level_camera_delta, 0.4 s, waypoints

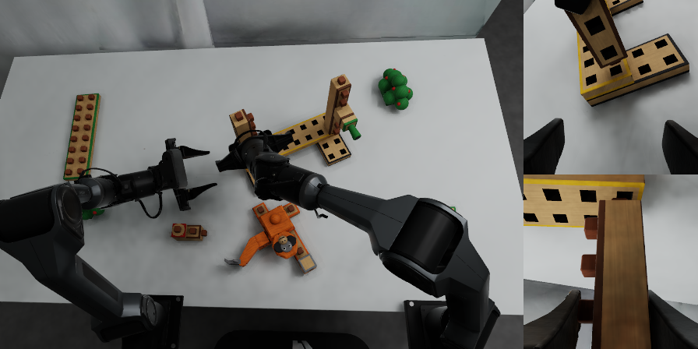R -84 736 370, -25 72 65, -93 2 -38, 43. L -191 797 335, 78 51 36, 19 35 -92, 69. Camera 869, -7 93 37, 100 8 0

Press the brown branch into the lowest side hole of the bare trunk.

R496501500500499502457 L500500500500500500501
